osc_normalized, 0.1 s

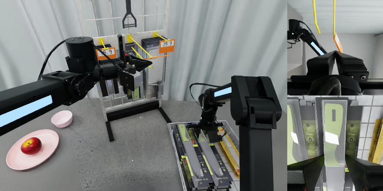R 400 -310 85, -6 -1 -100, 1 -100 1, 42. L 358 -32 517, 31 -95 -2, 2 -1 100, 0. Camera -57 3 709, 80 -4 -60, -6 -100 -1

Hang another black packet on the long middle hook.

[0.003, 0.004, 0.020, 0.000, 0.000, 0.000, 1.00, 0.000, 0.000, 0.000, 0.000, 0.000, 0.000, 1.00]
